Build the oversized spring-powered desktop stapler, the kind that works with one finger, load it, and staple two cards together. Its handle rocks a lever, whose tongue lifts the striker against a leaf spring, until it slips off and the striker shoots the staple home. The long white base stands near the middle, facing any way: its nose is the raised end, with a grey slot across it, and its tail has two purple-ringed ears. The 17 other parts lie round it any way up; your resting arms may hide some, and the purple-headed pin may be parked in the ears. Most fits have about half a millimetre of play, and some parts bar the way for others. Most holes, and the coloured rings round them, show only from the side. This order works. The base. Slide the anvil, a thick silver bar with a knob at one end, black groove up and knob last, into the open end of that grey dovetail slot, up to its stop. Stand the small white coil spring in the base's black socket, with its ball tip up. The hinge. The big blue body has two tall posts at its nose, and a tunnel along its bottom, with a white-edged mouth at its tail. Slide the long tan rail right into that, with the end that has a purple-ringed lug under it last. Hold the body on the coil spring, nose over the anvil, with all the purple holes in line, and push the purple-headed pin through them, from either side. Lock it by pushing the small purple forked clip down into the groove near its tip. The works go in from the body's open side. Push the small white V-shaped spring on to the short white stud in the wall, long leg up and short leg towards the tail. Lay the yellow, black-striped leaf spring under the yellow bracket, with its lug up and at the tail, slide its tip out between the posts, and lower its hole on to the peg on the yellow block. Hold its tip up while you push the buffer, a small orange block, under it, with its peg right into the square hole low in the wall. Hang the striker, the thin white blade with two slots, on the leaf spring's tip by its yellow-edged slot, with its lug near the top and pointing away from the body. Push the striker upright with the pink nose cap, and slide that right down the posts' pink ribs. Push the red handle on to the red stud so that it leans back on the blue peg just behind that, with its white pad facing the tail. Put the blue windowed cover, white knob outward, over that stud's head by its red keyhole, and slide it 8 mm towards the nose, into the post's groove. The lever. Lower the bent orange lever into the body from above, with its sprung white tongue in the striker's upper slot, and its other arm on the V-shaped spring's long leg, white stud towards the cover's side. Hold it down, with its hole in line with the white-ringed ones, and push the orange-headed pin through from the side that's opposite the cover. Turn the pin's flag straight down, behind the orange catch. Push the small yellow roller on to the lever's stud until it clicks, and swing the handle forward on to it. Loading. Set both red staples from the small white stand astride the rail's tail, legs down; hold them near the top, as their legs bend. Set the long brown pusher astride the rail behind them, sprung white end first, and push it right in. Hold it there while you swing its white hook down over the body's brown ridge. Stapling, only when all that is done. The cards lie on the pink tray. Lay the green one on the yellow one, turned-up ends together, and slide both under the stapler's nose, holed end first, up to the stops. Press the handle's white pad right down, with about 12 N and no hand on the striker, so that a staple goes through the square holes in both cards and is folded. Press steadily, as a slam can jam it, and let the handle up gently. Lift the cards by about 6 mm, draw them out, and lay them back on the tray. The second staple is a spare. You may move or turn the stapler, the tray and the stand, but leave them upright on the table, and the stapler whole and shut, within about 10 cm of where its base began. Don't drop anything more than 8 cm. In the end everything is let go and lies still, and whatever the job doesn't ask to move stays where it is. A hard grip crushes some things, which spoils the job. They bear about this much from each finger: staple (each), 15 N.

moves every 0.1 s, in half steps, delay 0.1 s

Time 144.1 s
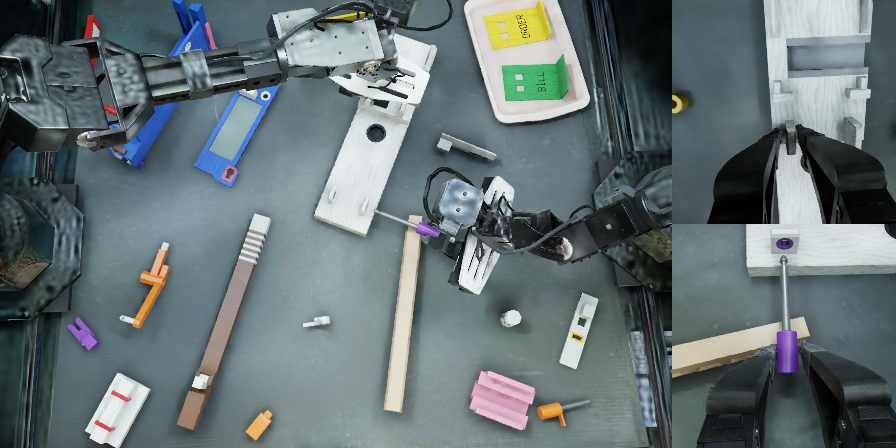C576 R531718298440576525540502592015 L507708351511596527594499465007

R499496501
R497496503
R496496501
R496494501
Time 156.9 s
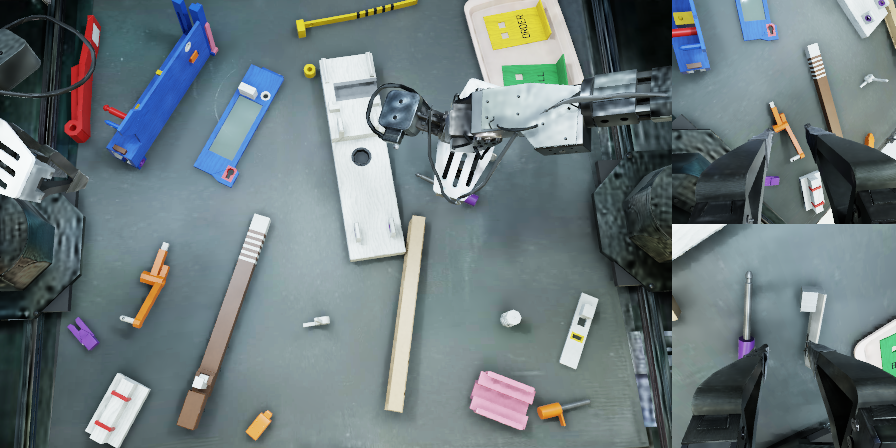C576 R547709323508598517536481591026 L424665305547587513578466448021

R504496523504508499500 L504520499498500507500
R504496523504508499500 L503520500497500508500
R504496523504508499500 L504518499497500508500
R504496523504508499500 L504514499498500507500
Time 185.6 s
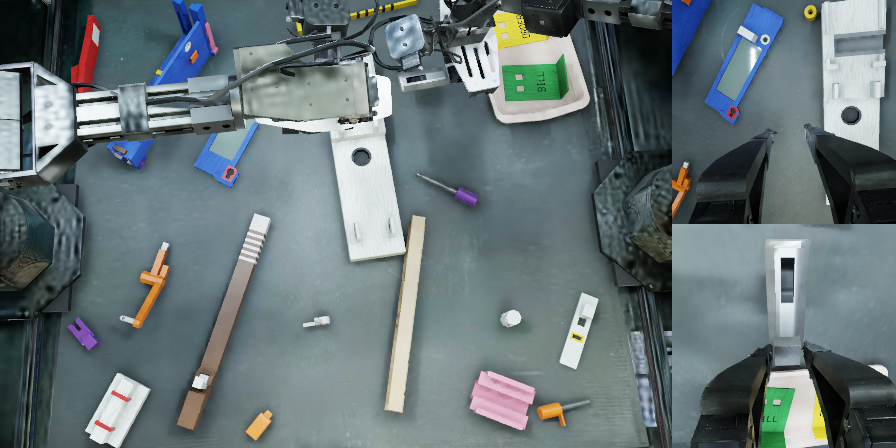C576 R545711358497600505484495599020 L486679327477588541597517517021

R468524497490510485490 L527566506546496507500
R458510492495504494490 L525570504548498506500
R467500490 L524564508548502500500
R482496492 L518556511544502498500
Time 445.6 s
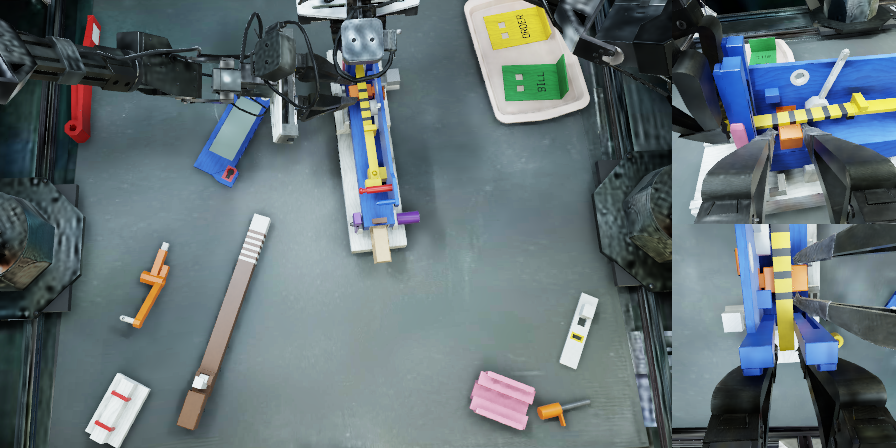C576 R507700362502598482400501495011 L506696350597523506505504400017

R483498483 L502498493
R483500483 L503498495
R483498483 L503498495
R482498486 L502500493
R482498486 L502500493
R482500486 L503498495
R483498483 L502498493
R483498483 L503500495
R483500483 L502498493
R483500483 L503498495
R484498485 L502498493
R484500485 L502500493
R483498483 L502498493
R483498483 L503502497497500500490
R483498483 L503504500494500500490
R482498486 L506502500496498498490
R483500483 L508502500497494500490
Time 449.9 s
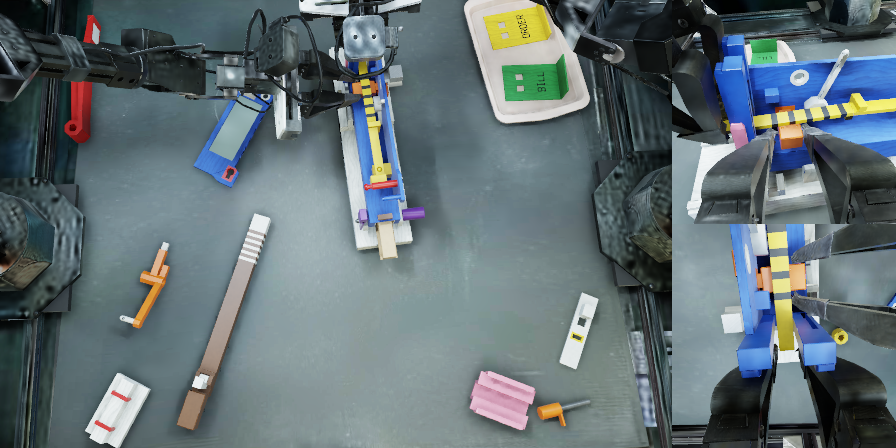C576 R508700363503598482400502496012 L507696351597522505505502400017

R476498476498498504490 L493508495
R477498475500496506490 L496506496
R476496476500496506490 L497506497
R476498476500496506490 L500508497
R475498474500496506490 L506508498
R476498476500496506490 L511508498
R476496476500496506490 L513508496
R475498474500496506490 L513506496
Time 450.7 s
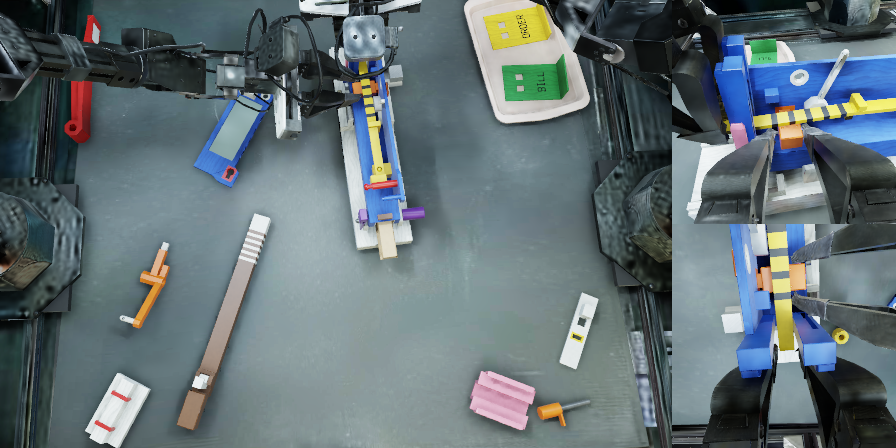C576 R508700363503598482400502496012 L507696351597522505505502400017

R473496473498496507490 L510508494
R473498473498496507490 L509506495
R472496471498496507490 L509506495
R472498471498496507490 L510506494
R472498471498496507490 L509506495
R472496471498496507490 L509506495
R472496471498496507490 L509506495
R473498473498496507490 L510506496
R472498471498496507490 L509506495
R472496471498496507490 L509506495
R472498471498496507490 L509506495
R472496471498496507490 L509506495
R472496471498496507490 L509506495
R472498471498496507490 L509506495
R472496471498496507490 L509506495
R472496471498496507490 L509506495
R472496471498496507490 L509506495
R472496471498496507490 L504504499500502500490
R472496471498496507490 L500502503
R472496471498496507490 L499504501
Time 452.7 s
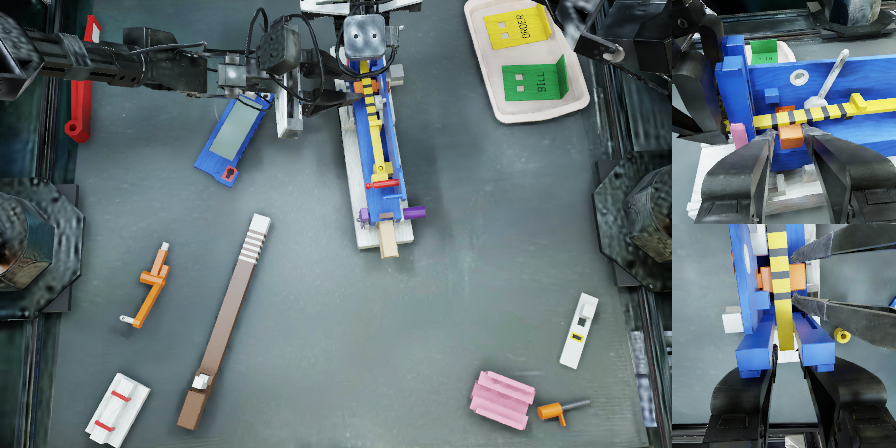C576 R508700363503598482400503497012 L507696351597522505505502400017

R472496471498496507490 L499506501
R472496471498496507490
R472498471498496507490 L499504501
R470498473498496507490
R472498471498496507490 L499504501
R472496471498496507490 L499504501
R473496473498496507490 L499504501
R473498473498496507490 L499504501
R473498473498496507490 L499504501
R472496471498496507490 L500504503
R472498471498496507490 L499506501
R472498471498496507490 L500504500
R473498473498496507490
R472496471498496507490 L500504500
R473498473498496507490 L499504501
R473500473498496507490 L500504503
R472498471498496507490 L499504501
R473498473498496507490 L499504501
R472496474498496507490 L499504501
R472496471498496507490 L499504501
R473496473498496507490 L499506501
R479496479498496507490 L500502500497500500514
R483496483498496507490 L500500497500500500507
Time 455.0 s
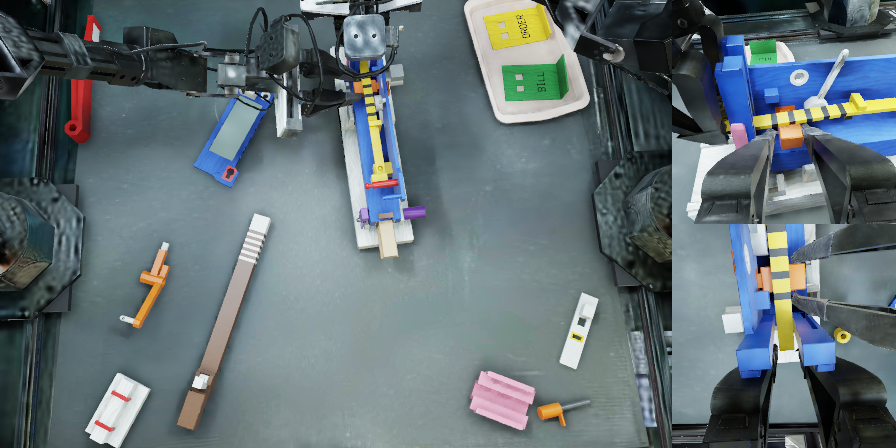C576 R508700363503598482400503497012 L507696351597522504504502400018

R483496483498496507490 L501500499500500500505
R492498488 L498494507
R496498493 L497494505
R499498493 L497496508
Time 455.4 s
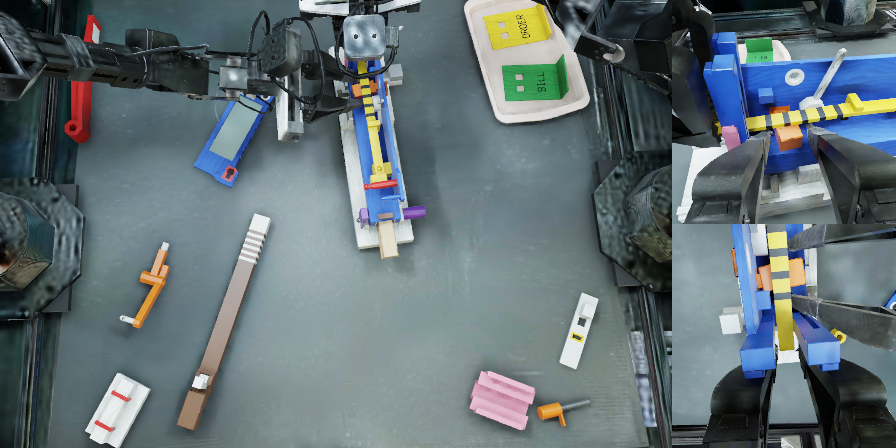C576 R507700363501598482400501496012 L508697350597522504504501400024

R499498493 L497496505
R498498494 L498496504
R499498493 L494496508
R499498496 L491498508
R499498493 L488496508
R499498493 L484498506
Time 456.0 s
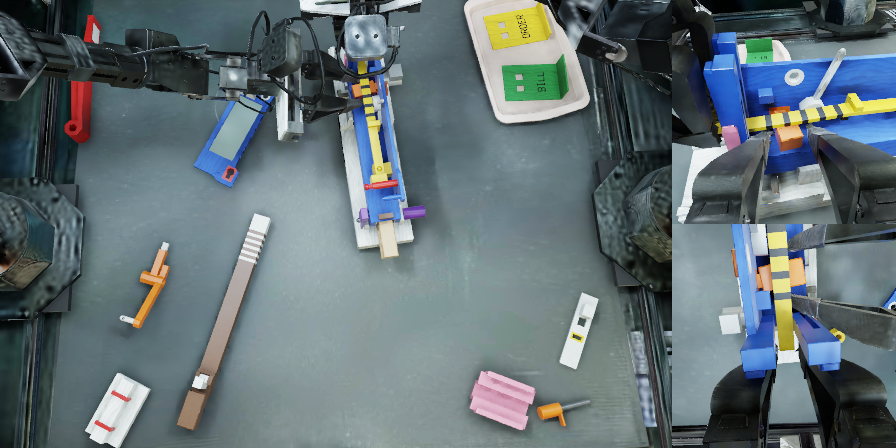C576 R507700363501598482400500495012 L508697350597522503503501400024

R499500493 L486498505
R500498494 L487498509
R499498496 L488496508
R500500494 L488496508
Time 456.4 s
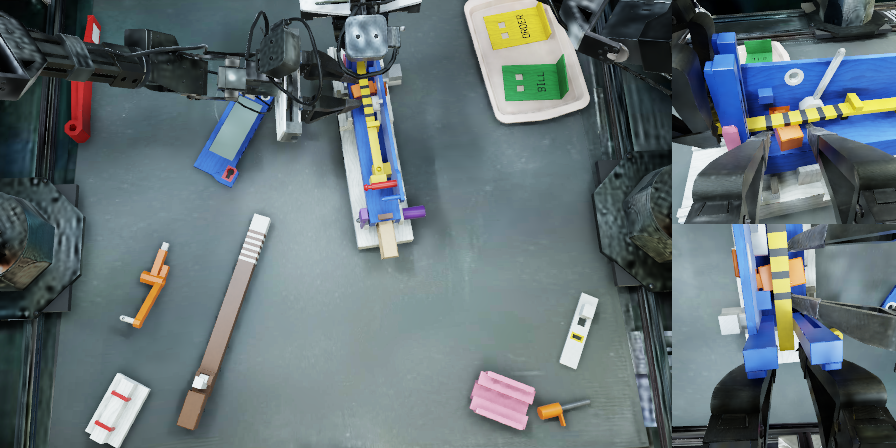C576 R507699363500598482400499495012 L507697350598522503503501400024

L488496508
L487496509
L488498508
L491500508
L495498507
L497500508
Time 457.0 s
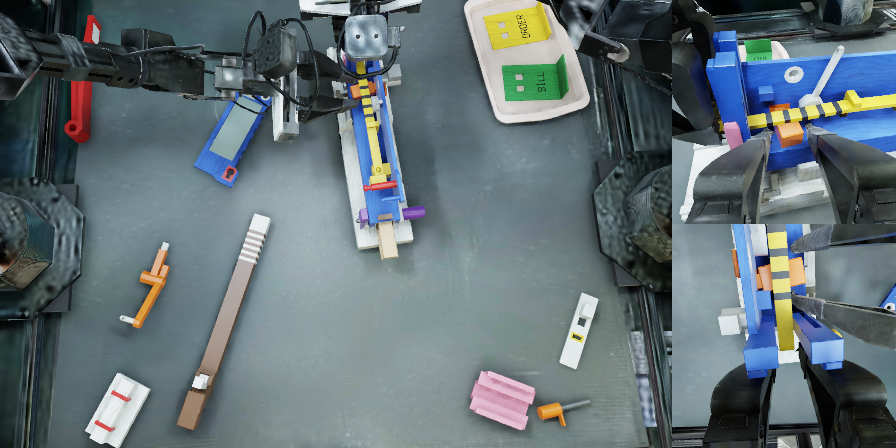C576 R507699363499598482400498495012 L506697350598522503503502400023

L497500508
L498498507
L497500505
L498500507
L498500504
L498500504
L500498506
L500498506
L500498506
L498500504
L500498506
L500500506
hold
L498500504
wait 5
L497500503501492501500
L496498501504486504500
L493496501505482506500
L496498496505482506500
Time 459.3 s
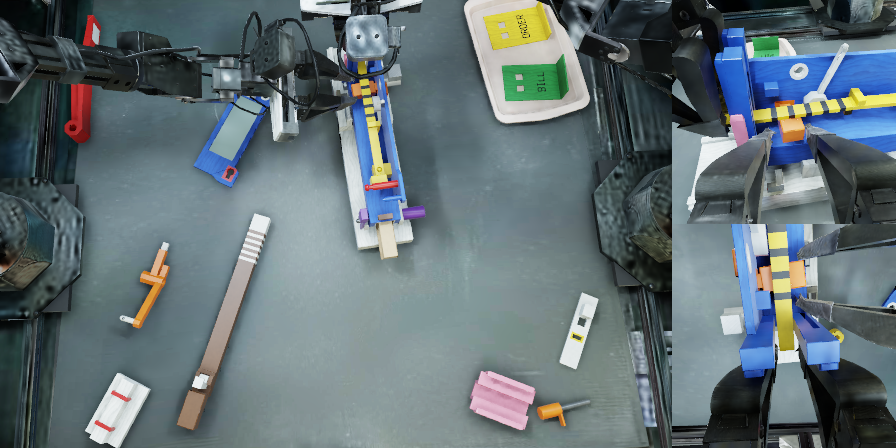C576 R507699363500598482400499495012 L505696351597524510510504401022

L498498494503488503500
L500498492
L503498489
L505498488
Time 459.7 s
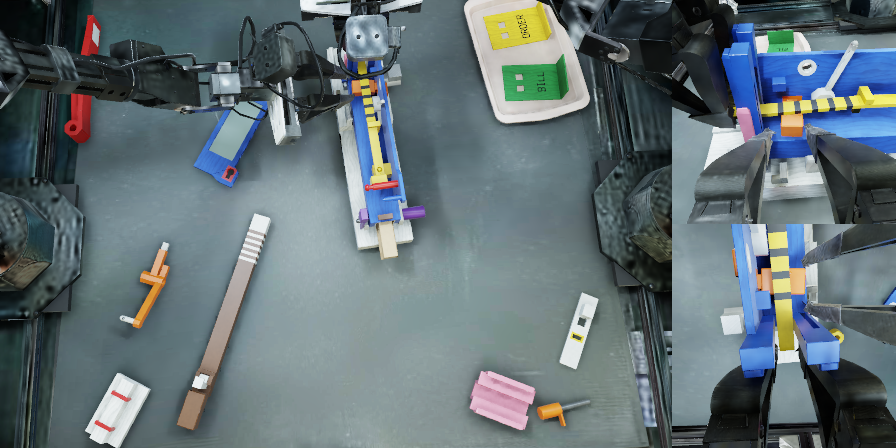C576 R507699363500598482400499495012 L504696352595525517516505401022

R496500498 L505500488
L505498490
L505498488
L505498488
L505498488
L505498488
L505498488
L505498488
L505498488
L505498488503504500478
L505498488503504500478
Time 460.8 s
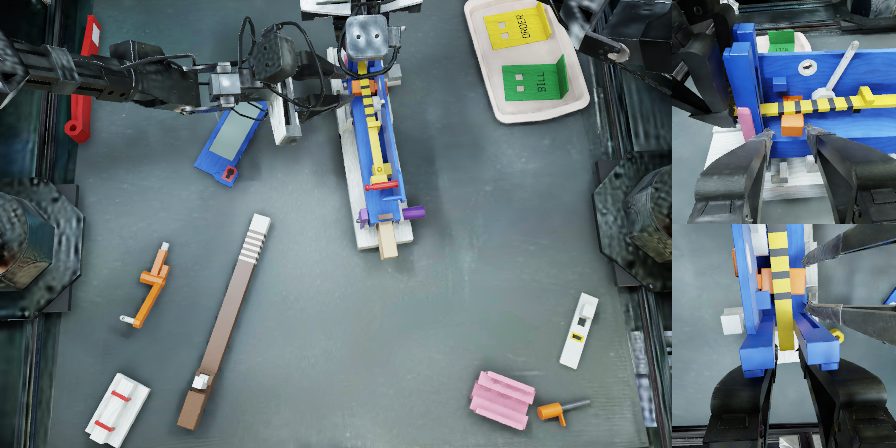C576 R507699363500598482400499495012 L503696352595525517517505402011

L507498483503506500490
R495500497 L506496489
R496500498 L506496492
R496500498 L506496492
R496500498 L506496489
R496500498 L505498490
R494500500 L505498490
R495500497 L505496493
R496502498 L505498493
R494500500 L505498493
R494500500 L505498493
R496502498 L505498493
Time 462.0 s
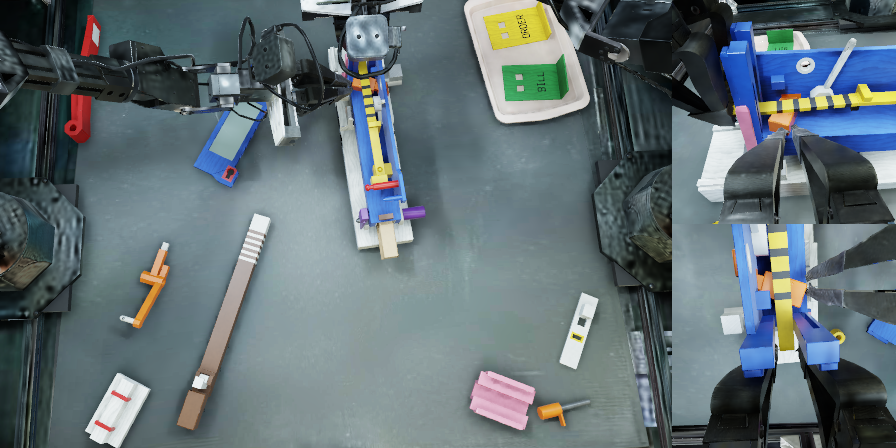C576 R508699363501598482400500495012 L504696351595525516515506401000

L505498493
R496500501 L503498495
L504498496
R496502498 L504498496
L505498493
L504496496
R494498500
hold
R496500498 L503498497
hold
R496500501
hold
R496500498
R496502498
R496502498
R496502498 L501498501
L498496504
R494498500 L500496500
R496502501 L502496496
R496502501 L503496495
R494500500 L503496492
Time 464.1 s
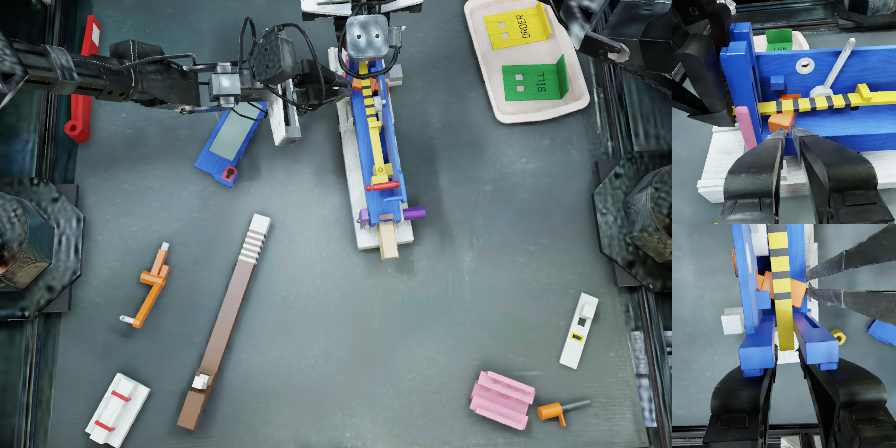C576 R508699363501598482400500495012 L504696351595526516515506401000

R494500500 L505498488
R494502500 L506498486
R493500501 L506498486
R493500501 L507500483
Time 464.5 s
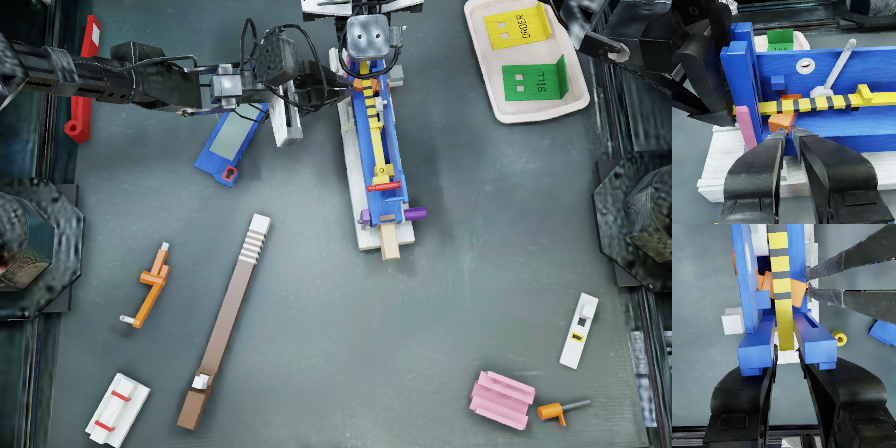C576 R508699362502598481400501495012 L504696351595526517516506401000

R493502501 L508498482
R493502501 L507500481
R491500502 L507500483
R491502502 L507498483
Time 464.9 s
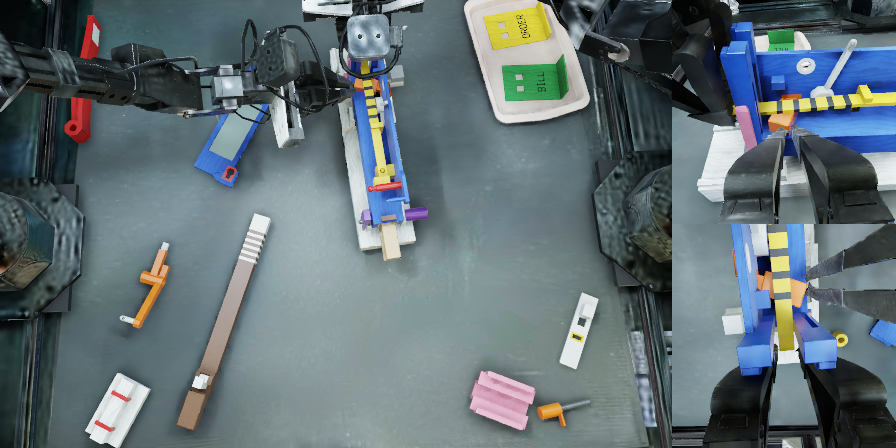C576 R508699362502598481400501495012 L504696351595526518517506402000

R491502502 L505498482
R491502502 L505498482
R491502502 L505498482
R490502501 L505500482
R492502500 L507500481
R491500502 L507500481
R491500502 L507500481
R490502501 L505500482
R490502501 L505498482
R490502501 L505498482
R491500502 L505500482
R490500501 L505500482
R490500501 L505500482
R491502502 L505500482
R491502502 L507498483
R491502502 L505500482
R490502501 L505500482
R490500501 L504498483
R491500502 L501494486
R491500502 L501492486
R490502501 L501490486
R491502502 L502488487
R491502502 L502490487
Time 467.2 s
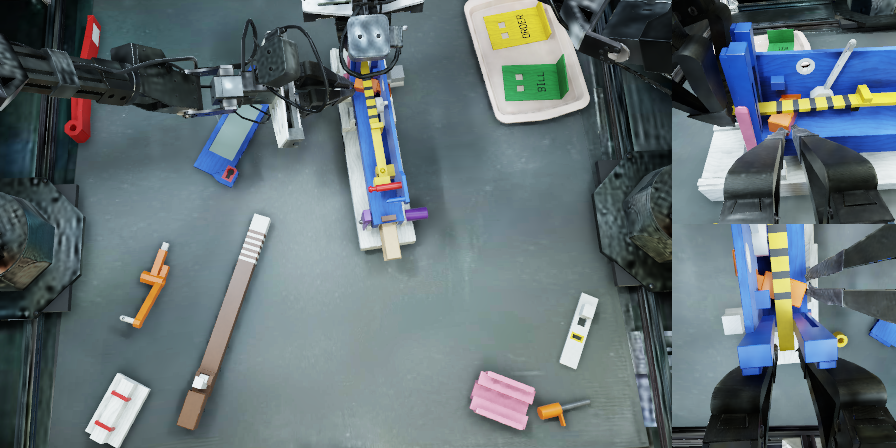C576 R508699362502598481400501495012 L504696351595526518517506402000

R491500502 L502492487
R491502502 L502494487
R491502502 L502492487
R491502502 L503492489
R491500502 L502490487
R493500501 L502494487
R494502502 L502492487
R491502502 L502492487
R491502502 L502490487
R493502501 L502494487
R491502502 L502494487
R493502504 L502494487
R491502502 L504496480
R491502502 L509496474
R493502504 L510498469
R493502501 L512498465
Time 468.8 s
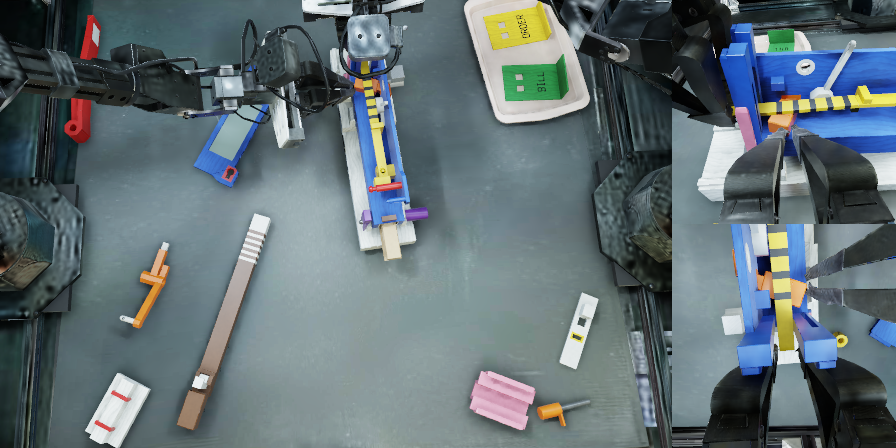C576 R509699362502598481400501495012 L504696351595526519518506402000

R493502504 L511498464
R491502502 L511498464
R490502504 L509498468500506500500
R490502504 L506498476500506500500
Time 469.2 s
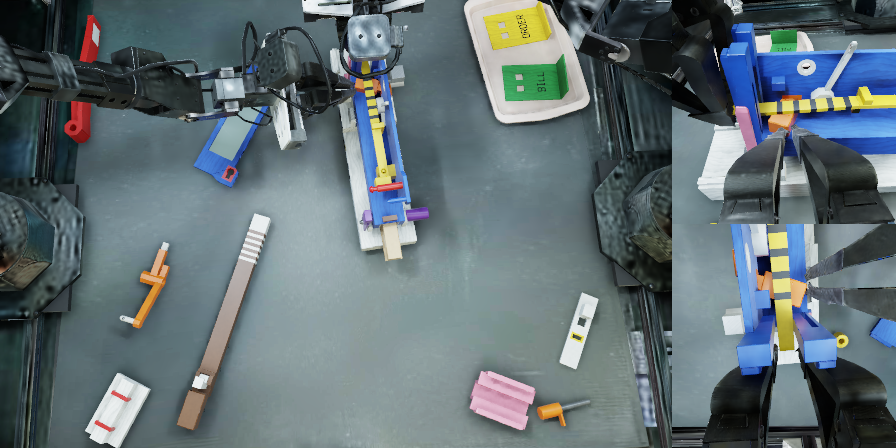C576 R509699362502598481400501495012 L504696351594526520519506402000

R490502504 L504498475500508500500
R490502504 L504498480500508500500
R489500502 L502496485500508500500
R491502502 L502498485501506499500
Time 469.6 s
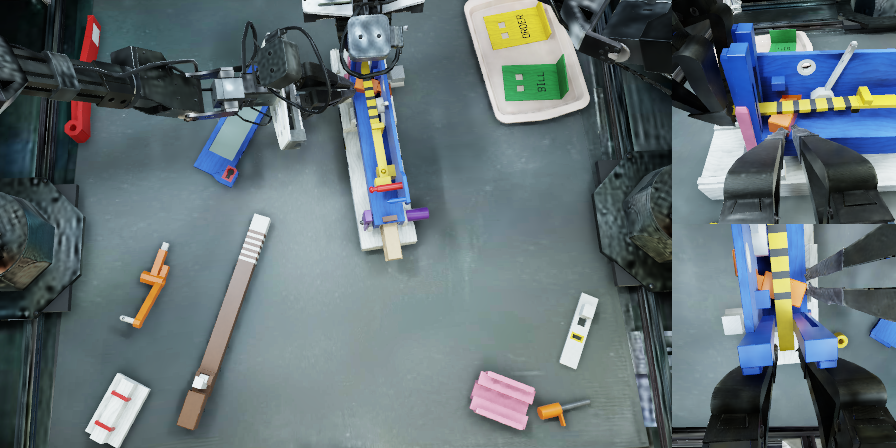C576 R508699362502598481400501494012 L504696351595526519518506402000

R491502502 L505498485
R493502504 L504498486
R491500505 L505498485
R491502502 L505498485
R491502502 L504498486
R491502502 L505498485
R493502504 L504498483
R493502504 L504498486
R491500502 L504498486
R493502504 L505498485
R491500502 L504498486
R491500505 L504498483
R493502504 L504498486
R490500504 L504498486
R491500505 L504498483
R491502502 L504498486
R491500505 L504498486
R491500505 L505498485
R491500505 L504498486
R493502504 L504500486
R491502502 L505498485
R491500505 L502500485
R493502504 L505498485
R491502502 L505498479
R491500502 L507496472
R493500504 L507496472
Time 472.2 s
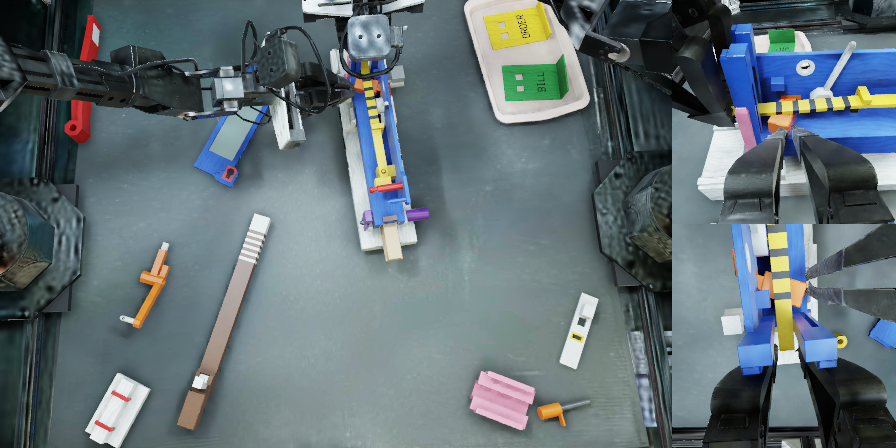C576 R508699362502598481400501494012 L504696350595526519518506402000

R491502502 L507498472
R491502505 L507496469501506499500
R491502502 L505498469500506500500
R491502505 L505496469501508499500
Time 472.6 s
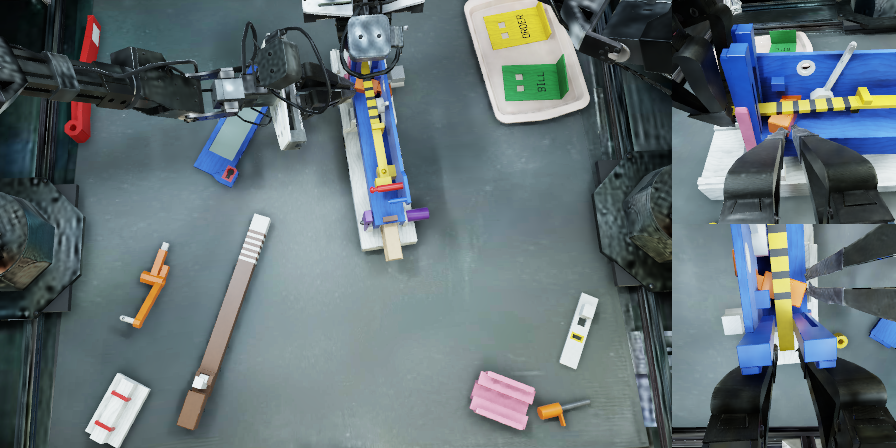C576 R509699362502598481400501494012 L504696350595526520519506402000

R491502505 L502498469500508500500
R491502505 L502496469500508500500
R490502504 L500496470500506500500
R490502504 L499496472500506500500
R491500505 L497498473500506500500
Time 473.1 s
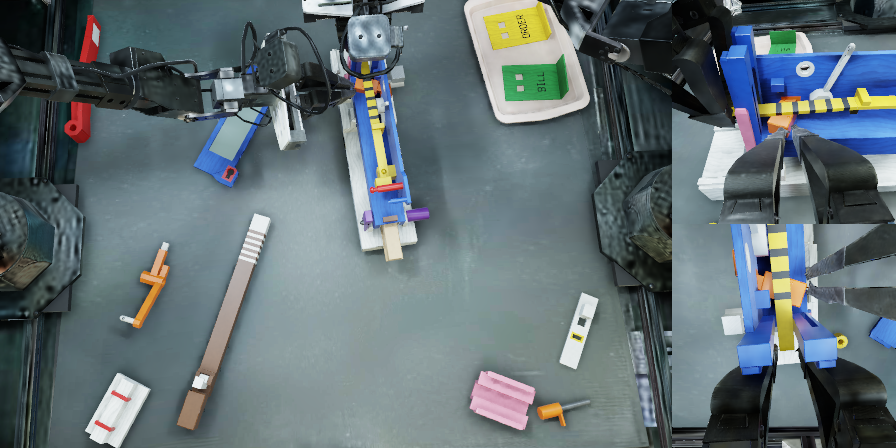C576 R509699362502598481400501494012 L504695350595526520519506402000

R490502504 L497502476500506500500
R491502505 L496504477500506500500
R493502504 L494504478
R490502504 L494506481
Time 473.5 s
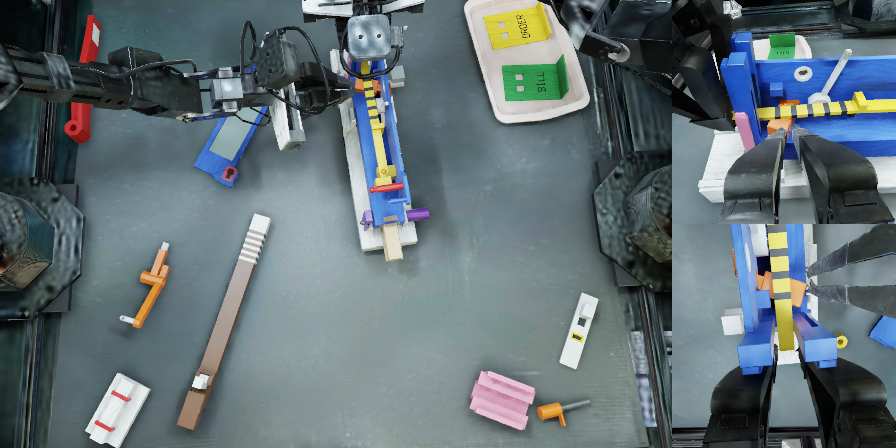C576 R508699362502598481400501494012 L504694350595525519518506402000

R490500504 L494510481
R494502505 L491514487
R497502505 L489520494497500505500
R501502507 L488520495497500505500
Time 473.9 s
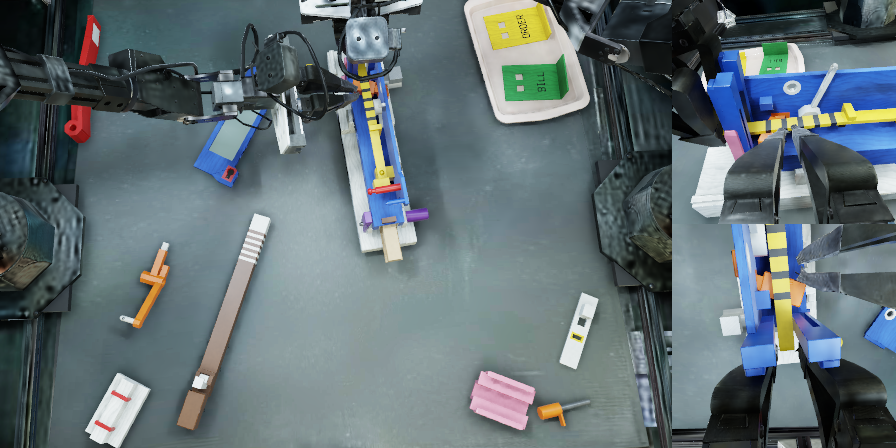C576 R507699361500598481400499494012 L506693348596523517516507401000

R501500507 L486520499497500505500
R502500509 L490518498
R501500507 L493512501
R502500506 L494508502
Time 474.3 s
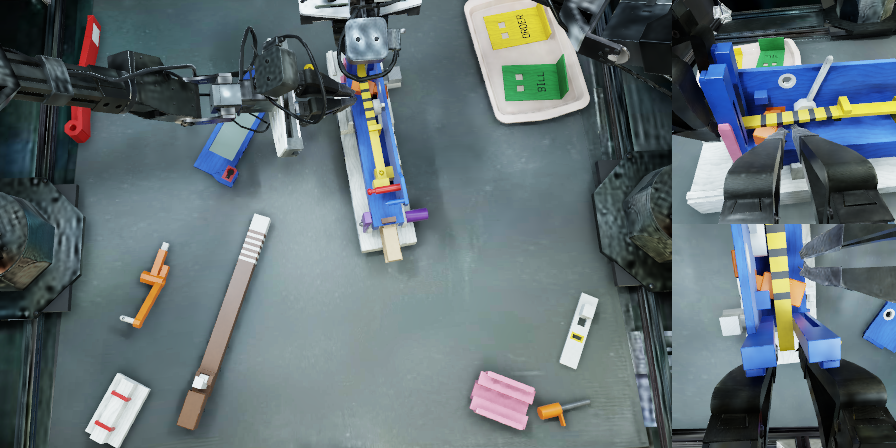C576 R507699361500598481400499494012 L505694346596524516515506401000

R502500506 L497506503
R502500506 L497504503
R501500507 L498504504
R502500506 L498502504
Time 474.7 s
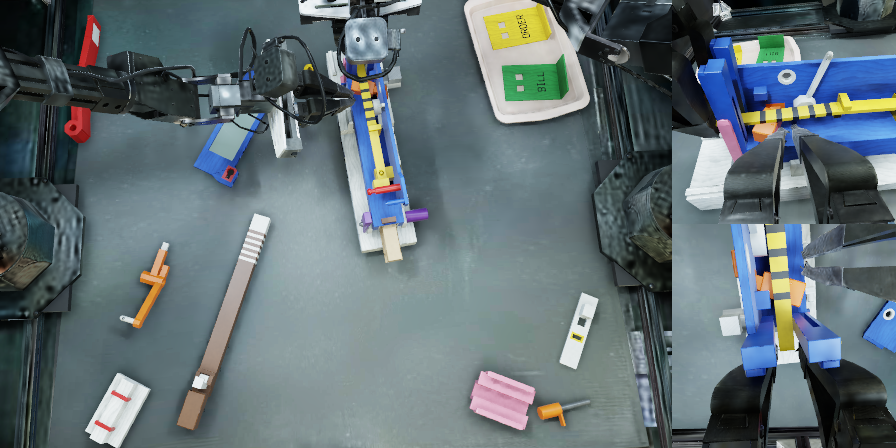C576 R507699361500598481400499494012 L504695347595525516515506401000

R502500506
R502502506
R502500506
R501500504
R501502504
R500500506
R502502506
R501502504
R501500504
hold
hold
R501502504
hold
R501500504
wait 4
L494500505501502499500
L487502512501504499500
L485506522500508500500
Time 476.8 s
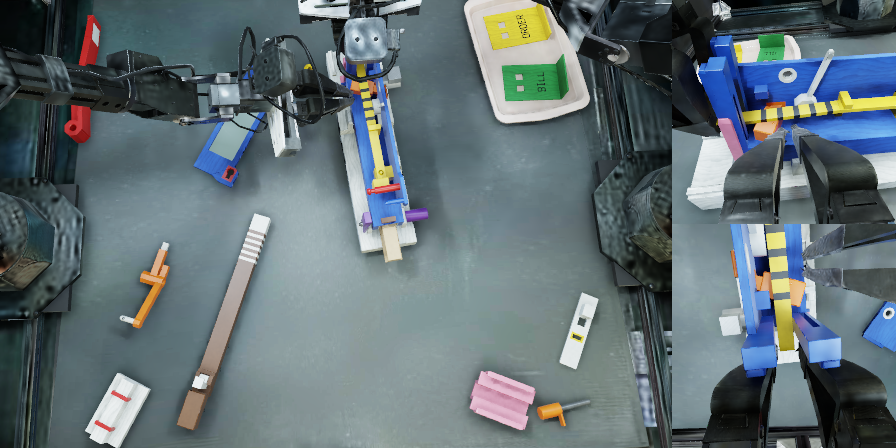C576 R507699361500598481400499494012 L504695347596524515514507401000

L487506525500512500500
L492502524500512500500
L498498515503510500500
L504496513503508500500
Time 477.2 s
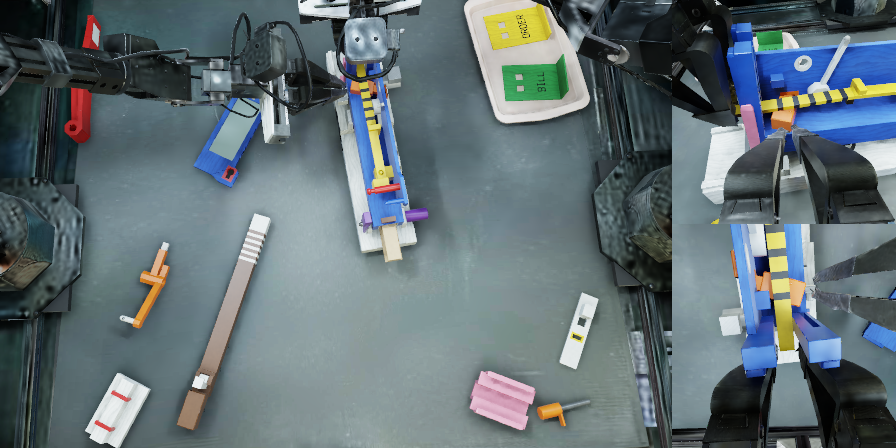C576 R507699361500598481400499494012 L502696351596525509508506400000

L508498512503506500500
L508496512
L511496509
L514496504501502499500
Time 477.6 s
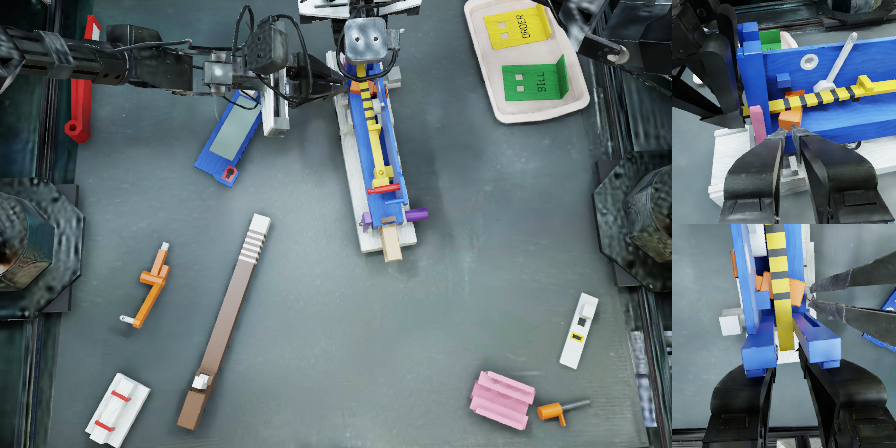C576 R507699361500598481400499494012 L503696353596525507505506400000

L511496503
L508496500
L509496498
L507496499
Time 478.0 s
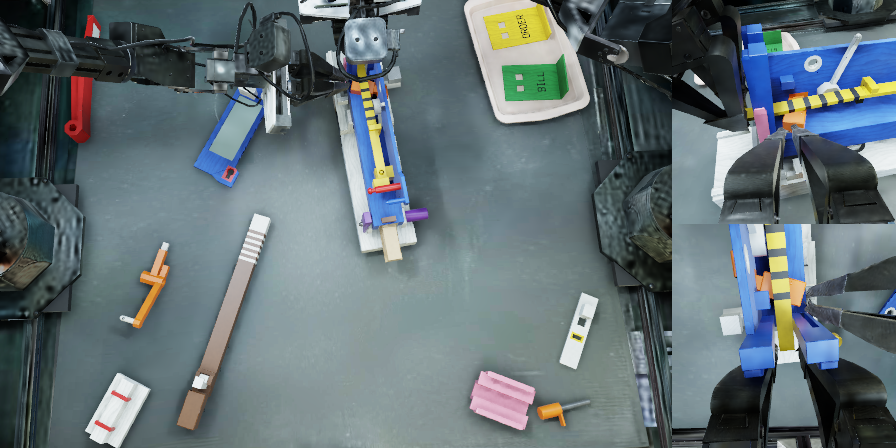C576 R507700362501598481400500494012 L503696353596526506505507400000

L507494499
L509496498
L506494500
L506494498
R497496500 L506494498
L506496498
L506496498
L504494499
L506496498
L506494498
L506492498499498499514
L507492496497496500513
L507492496499492501511
R498498494 L506490500500490500500
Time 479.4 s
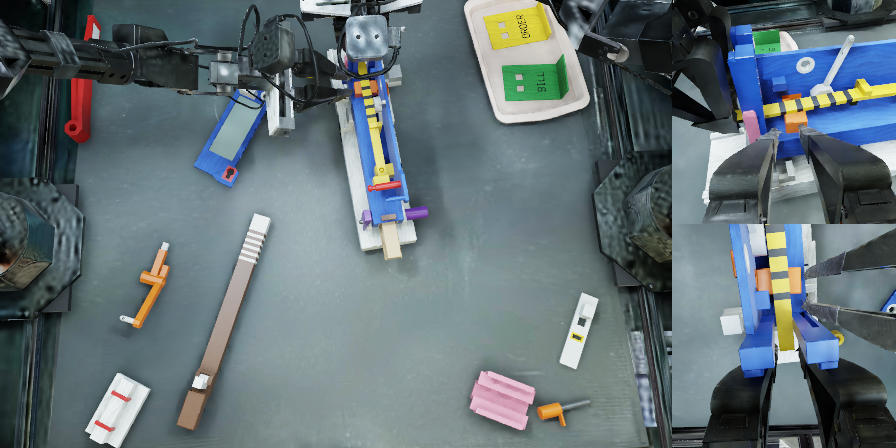C576 R508700363501598481400500495012 L504697352596527507506505400012

R498498494 L501486501500488497500
R495498491 L500488500502488496500
R494498490 L500488497500486497500
R492498488 L499488496500486497500
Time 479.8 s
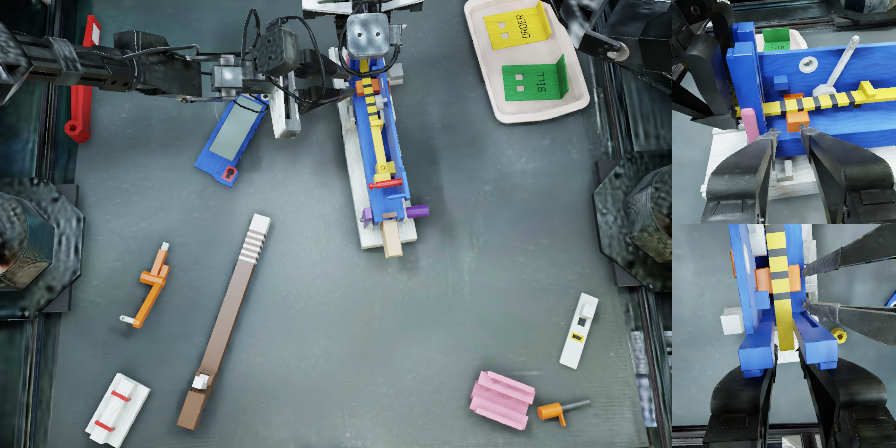C576 R508700363501598482400500496012 L504697353595526514513506401013

R492498488 L499488496500492497500
R492500488 L499488493
R492498488 L499488493
R492498488 L499486496
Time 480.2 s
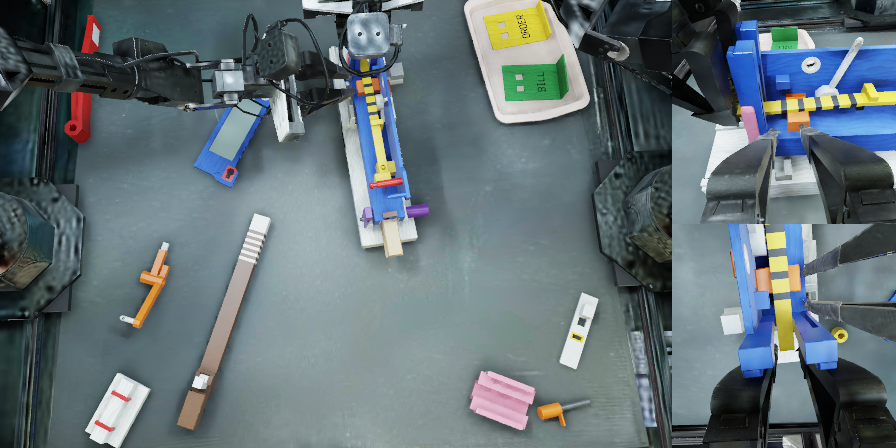C576 R508700363501598482400500496012 L504697353595526518517505402013

R492498488 L499486493
R492498488 L499488493
R492498488 L498490494
R492498488 L498486494
R492498488 L499486496
R492498488 L499486493
R492498488 L499488493
R492500485 L499488493
R492498488 L498488494
R492498488 L499486493
R491498487 L499486493
R492498488 L499486493
R492498488 L499488496
R492498488 L499488493
R492498488 L499488496
R492498488 L499486496
R494498487 L499486496
R492498488500498503528 L499486496501500499506
R492498488500498503528 L499486496501500499506
R495498488500498500522 L499488496
R505498490500498497505 L497488497
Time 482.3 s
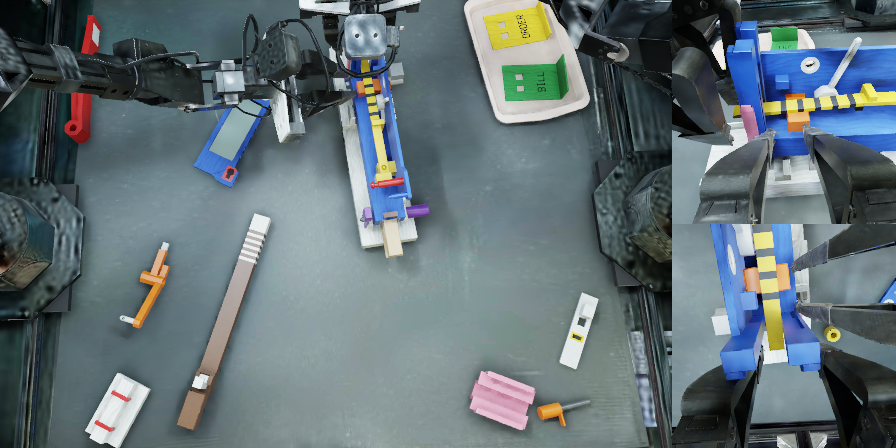C576 R506699363498598482400497496038 L504697353595526518517505402018

R504480496 L497492497
R504460502 L497496497
R502436506497502497500 L480498496
R505422512499508496500 L465494497
